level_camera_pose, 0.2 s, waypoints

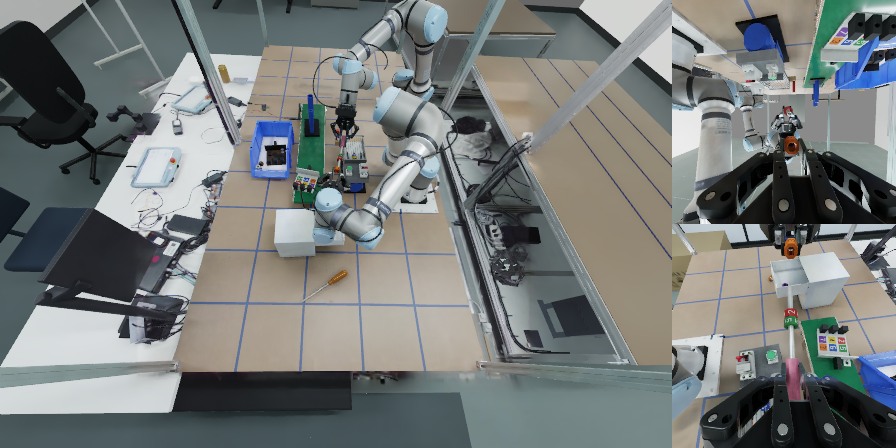R 66 767 858, -7 87 -50, -99 0 14, 20. L 35 716 642, 15 10 98, -99 0 15, 24. Camera 1032, 4 87 49, 100 -5 0
R517692465493587450401500514020 L509679410515510598401500515024

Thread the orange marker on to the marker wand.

R517692465493587450401500514000 L509678411514509599401500514000
